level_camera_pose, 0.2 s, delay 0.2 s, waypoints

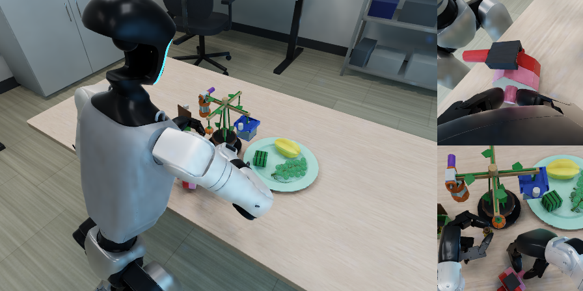R -54 653 560, -69 67 -29, -12 29 95, 13, tips -32 76 131, -33 95 124, -59 42 53. L -57 599 679, 93 21 -29, 29 2 96, 13, tips 24 74 117, 24 95 119, 54 44 49. Camera 694, 0 68 73, 100 0 0
R486663390431567471488529595013t500500500i500500500m500500500 L486650420593521471529502596013t500500500i500500500m500500500

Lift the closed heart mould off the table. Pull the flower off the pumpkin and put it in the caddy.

R494661389429568483496520598000 L475645427592536484516504599000
